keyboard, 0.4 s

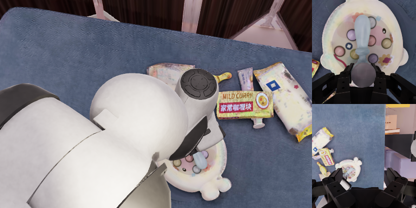R 285 567 71, -3 100 1, -22 0 -97, 85. L 79 985 292, 0 100 0, -88 0 -48, 32. Camera 1068, 0 93 36, 100 0 0

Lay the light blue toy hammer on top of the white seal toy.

L> x32
